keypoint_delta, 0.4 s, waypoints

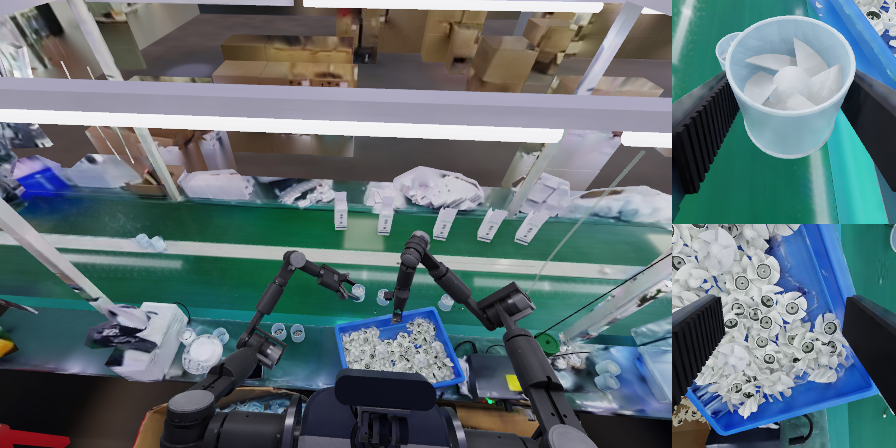R 224 1018 523, 2 100 0, 23 -1 97, 62. L 94 1115 670, 79 61 -8, -10 0 -99, 55. Camera 1258, 0 72 69, 100 0 0

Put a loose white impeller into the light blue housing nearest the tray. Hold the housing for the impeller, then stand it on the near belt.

R500500500499500495501500504 L489556557509500527492500518
